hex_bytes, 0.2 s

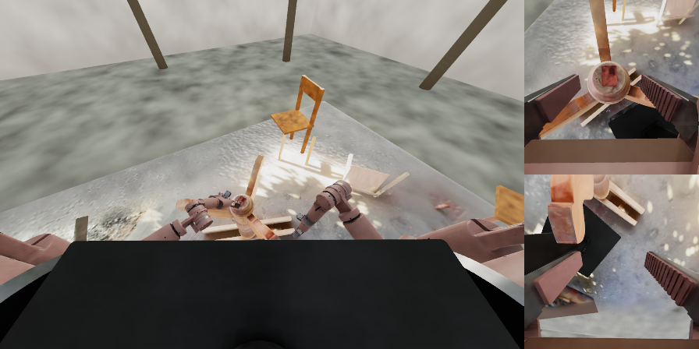R 197 744 200, 0 100 0, 78 0 63, 81. L -158 779 388, 29 82 49, 87 -1 -50, 81. Base. Camera 1657, 0 81 59, 100 0 0

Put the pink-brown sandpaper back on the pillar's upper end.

done
